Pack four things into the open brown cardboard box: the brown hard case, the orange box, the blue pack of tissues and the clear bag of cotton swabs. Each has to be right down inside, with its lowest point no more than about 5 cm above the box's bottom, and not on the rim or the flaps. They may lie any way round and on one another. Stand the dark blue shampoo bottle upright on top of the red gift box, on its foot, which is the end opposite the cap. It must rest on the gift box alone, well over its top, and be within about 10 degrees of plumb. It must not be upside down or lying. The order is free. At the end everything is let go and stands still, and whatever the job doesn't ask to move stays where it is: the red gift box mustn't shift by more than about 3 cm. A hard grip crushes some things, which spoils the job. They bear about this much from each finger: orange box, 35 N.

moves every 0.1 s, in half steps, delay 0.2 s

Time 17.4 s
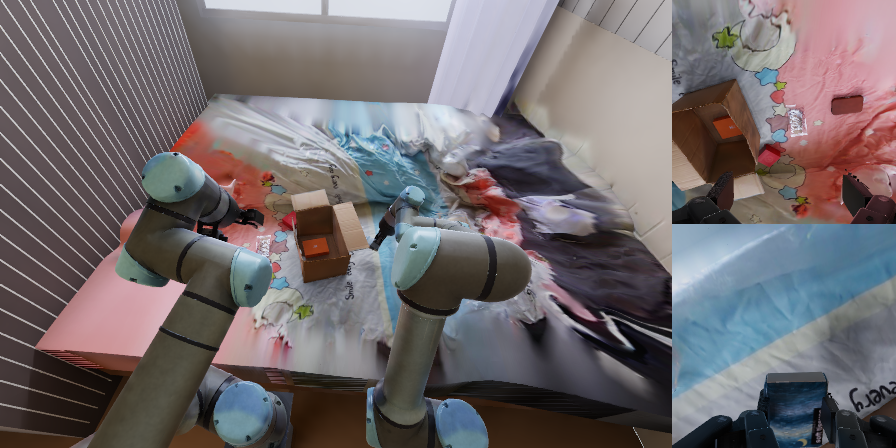C550 R550732424472596509451494413042 L444643367501587549400498505087

R502376506
R468382500502498498490
R446390496
R421408489499488492490
R411420486497478486490
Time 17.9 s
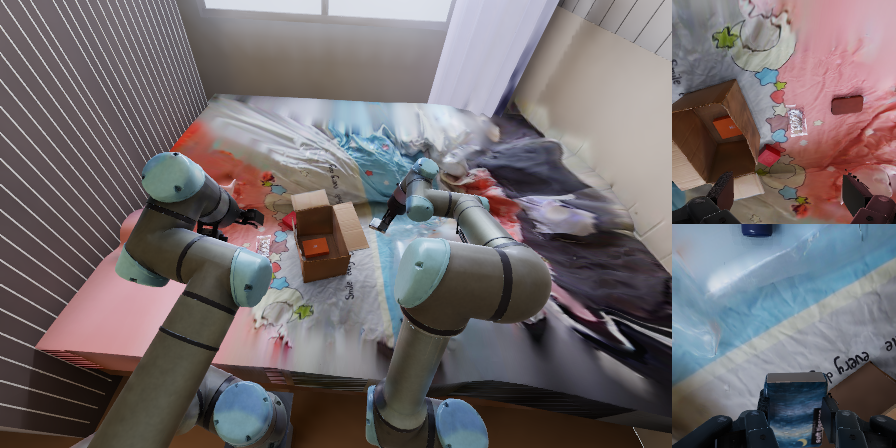C550 R547706425473596509452495412042 L444643367501587549400498505087

R401430483497468480490
R402430480497468480490
R402434478497466480490
R402434476495466480490
R412442478497472482490
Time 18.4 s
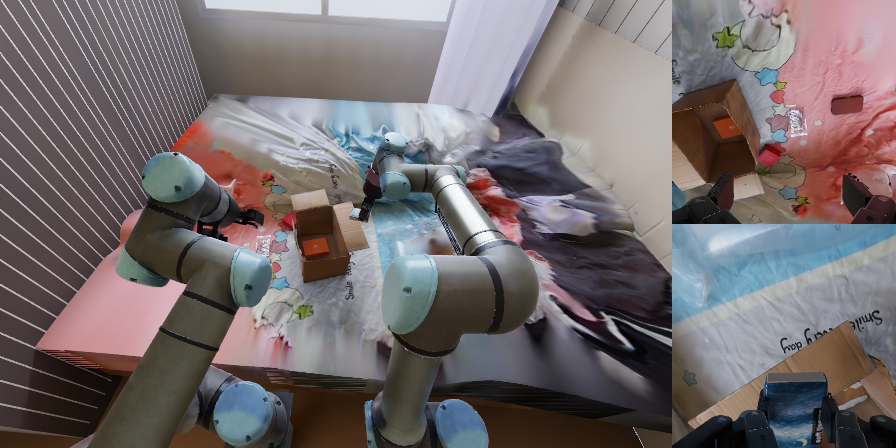C550 R526689421484599502471497404042 L444643367501587549400498505087

R423448481497478484490
R443462488499486490490
R455470491498488494490
R480486495
R492494499
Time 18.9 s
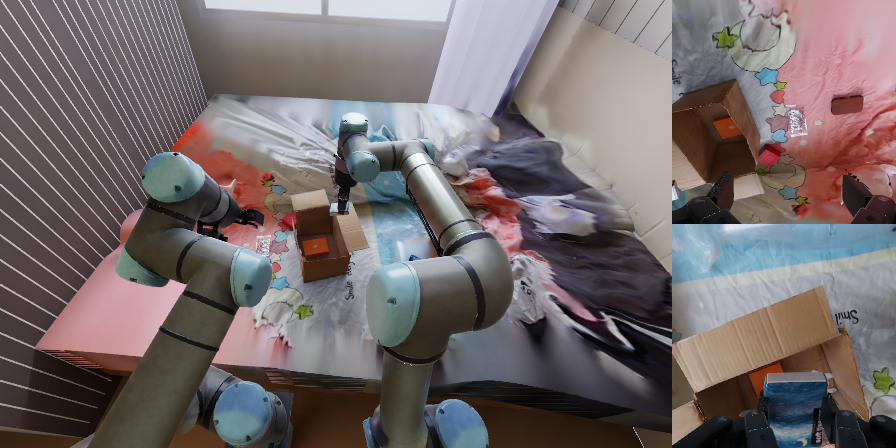C550 R510678417495600498488497401042 L444643367501587549400498505087

hold
hold
R492524503500498498490
R472592508500492494490
R448680503497484490490
R433742488497478486490
